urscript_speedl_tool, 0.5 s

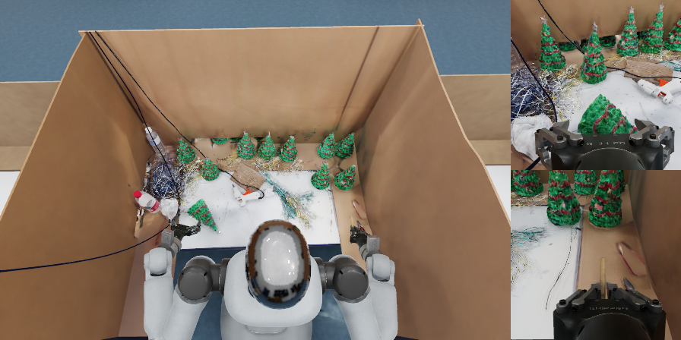R 446 1289 362, -1 69 73, 100 0 2, 11. L -320 1218 394, 18 59 79, 97 1 -23, 102. Camera 1354, -1 89 46, 100 2 0

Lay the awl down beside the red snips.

speedl(in_tool([-0.045, -0.001, 0.043, 0.00, 0.00, 0.00]), a=5) # right
rq_move(255) # right
speedl(in_tool([0.035, 0.024, 0.019, -0.22, -0.05, 0.35]), a=5) # left
rq_move(2) # left
